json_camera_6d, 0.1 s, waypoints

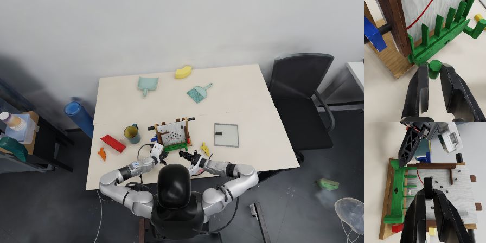R 4 173 1029, -86 -32 40, -8 -69 -72, 9. L -90 174 1101, 51 -24 83, 84 34 -42, 14. Camera 1110, -2 -48 -88
{"right": {"position": [0.004, 0.173, 1.029], "rotation": [-0.506, 0.653, -0.564, -0.084, -0.688, -0.721], "gripper": 0.009}, "left": {"position": [-0.090, 0.174, 1.101], "rotation": [0.184, -0.909, -0.373, 0.839, 0.343, -0.423], "gripper": 0.014}}

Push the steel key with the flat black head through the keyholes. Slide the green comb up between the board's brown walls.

{"right": {"position": [0.004, 0.173, 1.030], "rotation": [-0.508, 0.652, -0.563, -0.086, -0.689, -0.720], "gripper": 0.000}, "left": {"position": [-0.088, 0.172, 1.103], "rotation": [0.170, -0.916, -0.362, 0.857, 0.319, -0.404], "gripper": 0.000}}
